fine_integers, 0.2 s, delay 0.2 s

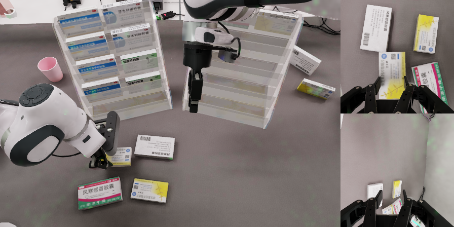R 349 -41 218, -64 8 -76, -76 1 65, 50. L 265 226 56, -2 -20 -98, -100 -2 2, 56. Camera -23 2 799, 52 3 -86, 0 -100 -4
34890,-4147,21765,18045,-18716,-7491,4973,26490,22639,5611,21349,-20780,1873,5620

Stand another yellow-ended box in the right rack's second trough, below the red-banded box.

34867,-4138,21794,18056,-18715,-7480,5000,27459,18231,9631,21263,-21177,2103,5557
